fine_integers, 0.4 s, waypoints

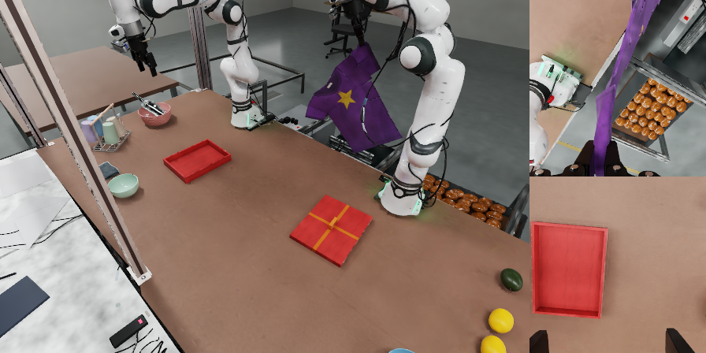R 522 -538 474, -11 -1 -99, 9 -100 0, 90. L -122 131 612, -21 37 -91, -86 -51 -1, 11. Camera 1082 759 972, -54 -54 -64, -71 71 0
52180,-53849,47415,31258,1355,-1721,8960,-12234,13054,61247,-24886,14209,5492,1135

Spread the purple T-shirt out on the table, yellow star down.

52179,-53850,47417,31258,1354,-1721,8960,-11931,11114,61002,-25139,13735,5816,0
